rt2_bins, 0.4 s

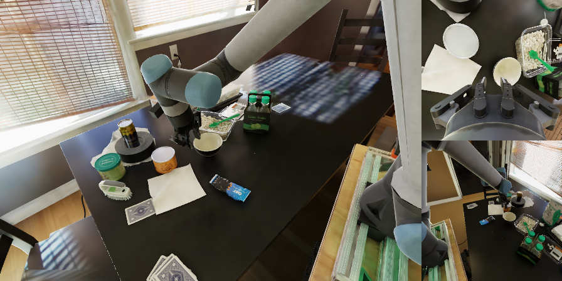R 572 82 126, 0 -29 -96, 0 -96 29, 36. Camera 162 471 555, 51 -60 -62, -79 -60 -7

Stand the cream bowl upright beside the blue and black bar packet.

0 129 118 98 128 128 128 145
